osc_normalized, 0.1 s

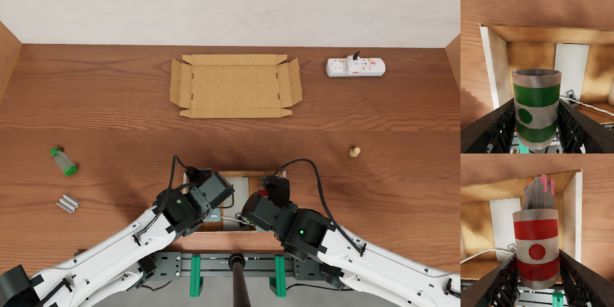R 148 -81 83, 34 10 -93, 2 -99 -10, 52. L 158 88 81, 22 -11 -97, 1 -99 11, 52. Camera 65 30 790, 32 -1 -95, 0 -100 1

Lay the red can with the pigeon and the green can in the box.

[0.000, -0.002, -0.019, 0.000, 0.000, 0.000, 0.15, 0.001, -0.001, -0.016, 0.000, 0.000, 0.000, 0.16]
